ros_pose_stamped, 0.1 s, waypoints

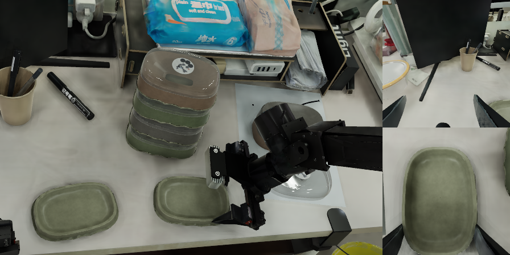R 310 -96 16, 7 53 -85, 99 -13 0, 82. L 244 328 142, 98 12 -13, 12 -99 -4, 88. Camera -105 192 772, 59 -27 -76, -17 -96 21
right_pose: {position: {x: 0.3098, y: -0.0959, z: 0.0158}, orientation: {x: -0.720, y: -0.636, z: -0.209, w: 0.182}}
right_gripper: {position: 0.0823}
left_pose: {position: {x: 0.2437, y: 0.3284, z: 0.1424}, orientation: {x: -0.750, y: -0.032, z: -0.659, w: 0.055}}
left_gripper: {position: 0.0878}

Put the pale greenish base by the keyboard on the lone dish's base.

right_pose: {position: {x: 0.3106, y: -0.0964, z: 0.0235}, orientation: {x: -0.722, y: -0.636, z: -0.209, w: 0.174}}
right_gripper: {position: 0.0742}
left_pose: {position: {x: 0.2437, y: 0.3283, z: 0.1426}, orientation: {x: -0.750, y: -0.032, z: -0.659, w: 0.055}}
